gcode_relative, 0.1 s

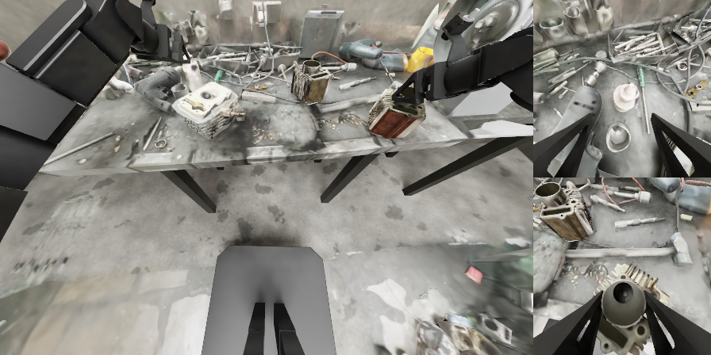R 600 -328 108, 63 18 -76, 28 -96 0, 56. L 750 315 119, 70 -11 -70, -16 -99 -1, 83. Base. Camera 215 24 333, 50 1 -87, 2 -100 1

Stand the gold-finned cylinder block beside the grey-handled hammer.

T1 G91 G1 X-0.1 Y-1.8 Z-0.4 A0.1 B0.0 C-0.1 S15.3
T2 G91 G1 X0.2 Y-0.4 Z-0.4 A0.0 B0.0 C0.0 S84.1
